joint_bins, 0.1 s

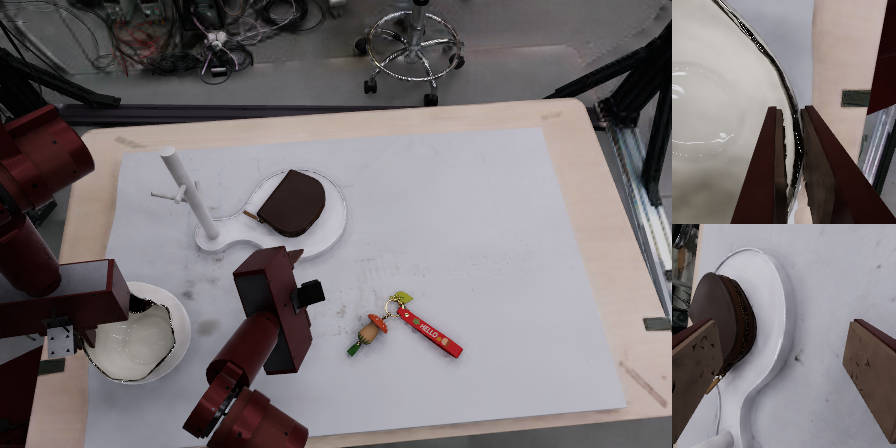R joints 155 -94 -119 -70 24 54 44, 464 -8 75, 53 50 -69, -13 -76 -64, 56. L joints -58 115 57 -103 32 -16 -140, 174 37 110, -18 -14 -97, -94 30 13, 6. Camera 398 -234 736, 21 37 -90, 88 -48 1

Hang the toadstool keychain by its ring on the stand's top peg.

128 133 126 120 117 134 110 194 128 128 128 128 128 128 128 0
